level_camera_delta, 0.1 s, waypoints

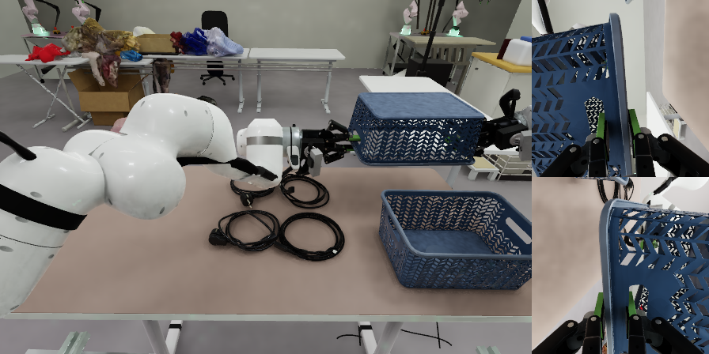R 547 384 770, -94 34 3, -34 -94 -2, 25. L 268 383 769, 100 1 -1, -1 100 2, 26. Camera 571, 1 55 84, 100 -1 0

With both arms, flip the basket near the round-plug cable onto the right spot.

R524526500497500479475 L522527505497500499474
